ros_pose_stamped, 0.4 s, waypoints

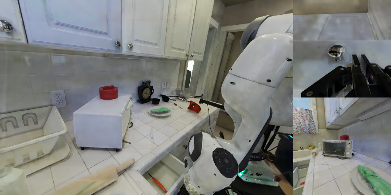R 282 247 -115, 24 -24 -94, 50 86 -9, 10. Camera 326 628 448, 30 -90 -30, -94 -33 6
pose: {position: {x: 0.2815, y: 0.2466, z: -0.1153}, orientation: {x: 0.248, y: 0.953, z: -0.086, w: 0.150}}
gripper: {position: 0.0104}

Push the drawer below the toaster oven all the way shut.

pose: {position: {x: 0.3466, y: 0.2186, z: -0.1195}, orientation: {x: 0.236, y: 0.951, z: -0.094, w: 0.178}}
gripper: {position: 0.0105}
